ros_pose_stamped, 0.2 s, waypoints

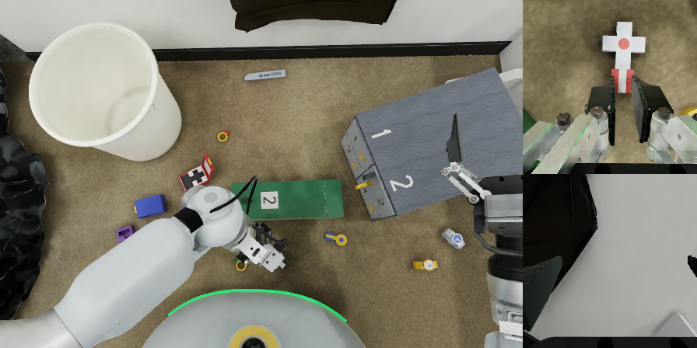R 464 -243 474, 98 13 18, -1 -80 61, 100. L 274 45 18, -22 -27 -94, -79 61 1, 17. Camera 306 1 860, 19 8 -98, 3 -100 -7
right_pose: {position: {x: 0.4639, y: -0.2434, z: 0.4739}, orientation: {x: 0.591, y: 0.247, z: 0.740, w: 0.203}}
right_gripper: {position: 0.0996}
left_pose: {position: {x: 0.2743, y: 0.0452, z: 0.0179}, orientation: {x: 0.435, y: -0.883, z: 0.072, w: 0.158}}
left_gripper: {position: 0.0170}

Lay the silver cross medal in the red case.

left_pose: {position: {x: 0.2799, y: 0.0519, z: 0.0472}, orientation: {x: 0.447, y: -0.876, z: 0.089, w: 0.159}}
left_gripper: {position: 0.0026}
